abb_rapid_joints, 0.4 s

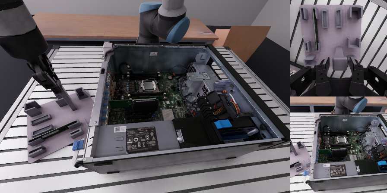R joints -198 -77 111 -124 -90 10, 536 -33 142, 0 0 -100, -47 -88 0, 42. Camera 631 313 414, -57 -26 -78, -50 87 7
MoveAbsJ [-198.0,-77.0,111.0,-123.9,-90.0,10.2], vmax, fine, tool0;
g_MoveTo 42.1;

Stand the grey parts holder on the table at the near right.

MoveAbsJ [-197.9,-76.6,111.9,-125.2,-90.0,10.4], vmax, fine, tool0;
g_MoveTo 2.3;
